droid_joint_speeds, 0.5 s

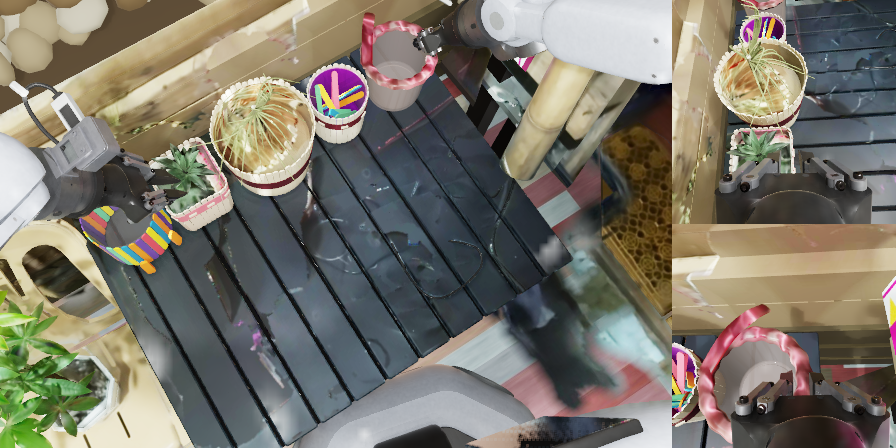R joints 3 61 -76 50 102 -24 4, 665 -211 100, 45 16 -88, 24 -97 -6, 17. L joints -16 -36 83 -79 -43 11 35, 506 213 199, 14 -46 -88, -98 -21 -5, 20. Camera 162 103 1036, 26 -9 -96, -32 -95 0

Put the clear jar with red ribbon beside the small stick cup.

[0.14, -0.33, 0.03, 0.58, 0.07, -0.05, 0.27, 0.50, 0.00, 0.00, 0.00, 0.00, 0.00, 0.00, 0.00, 0.77]
